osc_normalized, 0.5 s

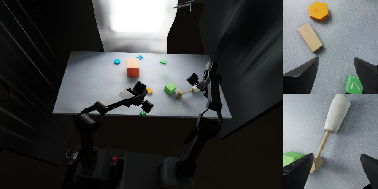R 469 -351 142, 39 -6 -92, -59 -78 -20, 69. L 378 -2 70, 43 -30 -85, -56 -83 1, 53. Camera -115 -21 929, 54 3 -84, 9 -100 3

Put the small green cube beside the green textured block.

[-0.487, 0.143, 0.090, -0.365, -0.200, 0.560, -0.60, -0.301, -0.066, -0.054, -0.025, 0.008, -0.382, -0.23]
